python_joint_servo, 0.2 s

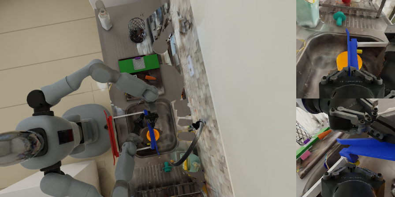R joints 22 62 -109 95 125 25 -7, 530 54 -30, 50 76 -41, 56 -65 -52, 0. L joints 150 71 -72 -60 -91 -4 51, 570 -68 24, -6 -76 -65, -100 0 10, 7. Camera 537 16 1456, 3 9 -100, 98 -19 1
right.servo_j([0.380, 1.078, -1.898, 1.658, 2.187, 0.429, -0.126])
right.gripper.move(0.000)
left.servo_j([2.625, 1.245, -1.262, -1.050, -1.591, -0.064, 0.885])
left.gripper.move(0.007)

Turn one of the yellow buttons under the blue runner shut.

right.servo_j([0.395, 1.053, -1.908, 1.687, 2.175, 0.432, -0.124])
left.gripper.move(0.000)
